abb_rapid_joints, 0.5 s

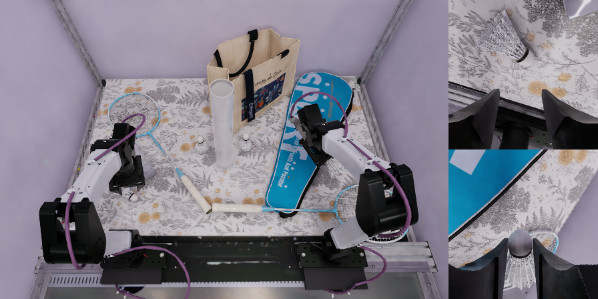R joints 13 87 59 -45 25 -18, 294 -318 109, 35 -35 -87, 37 -80 48, 30. L joints 0 74 49 -56 -13 -12, 196 335 92, 14 22 -97, 24 -95 -18, 50. Camera -178 9 961, 51 1 -86, 0 -100 -2
T_ROB_R: MoveAbsJ [13.5,87.2,58.9,-45.0,24.8,-17.7], vmax, fine, tool0;
T_ROB_R: g_MoveTo 29.9;
T_ROB_L: MoveAbsJ [-0.4,74.4,49.0,-56.4,-12.8,-12.4], vmax, fine, tool0;
T_ROB_L: g_MoveTo 49.5;

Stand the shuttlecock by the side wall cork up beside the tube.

T_ROB_R: MoveAbsJ [31.8,78.3,49.3,-30.9,37.7,-5.6], vmax, fine, tool0;
T_ROB_R: g_MoveTo 0.0;
T_ROB_L: MoveAbsJ [-2.9,75.9,51.0,-58.5,-13.1,4.4], vmax, fine, tool0;
T_ROB_L: g_MoveTo 50.4;
